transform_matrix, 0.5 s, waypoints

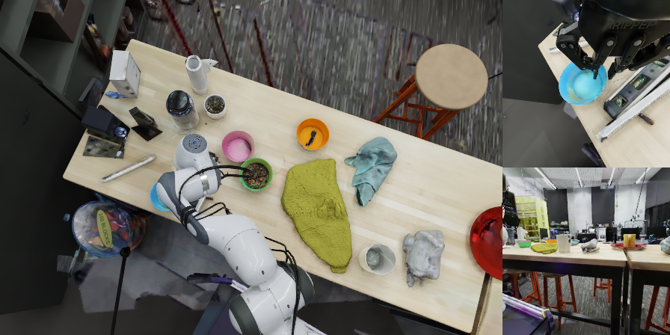R 308 549 44, -28 17 -94, 80 -50 -33, 29. Camera 178 199 1472, 21 11 -97, 46 -89 0
matrix: 0.531 0.800 -0.281 0.308 0.847 -0.503 0.169 0.549 -0.006 -0.328 -0.945 0.044; gripper: 0.029

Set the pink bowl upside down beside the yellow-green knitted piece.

matrix: 0.538 0.796 -0.277 0.329 0.843 -0.511 0.169 0.535 -0.007 -0.325 -0.946 0.084; gripper: 0.030
